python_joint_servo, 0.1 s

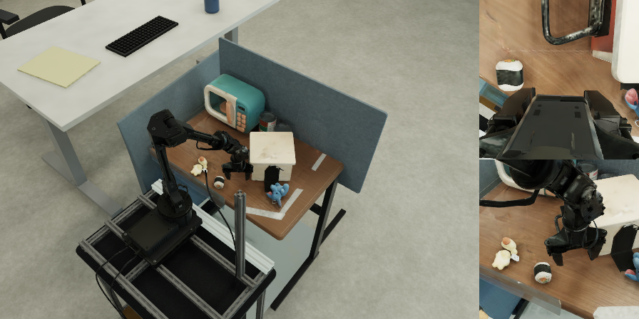R joints -16 -4 48 12 38 -64, 223 -52 67, 6 5 -100, 62 -78 0, 49. Camera -397 -598 1041, 51 45 -73, 65 -76 0
arm.servo_j([-0.285, -0.073, 0.841, 0.206, 0.657, -1.116])
arm.gripper.move(0.049)

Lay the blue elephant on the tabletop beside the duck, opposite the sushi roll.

arm.servo_j([-0.439, -0.026, 0.782, 0.281, 0.684, -1.290])
arm.gripper.move(0.050)
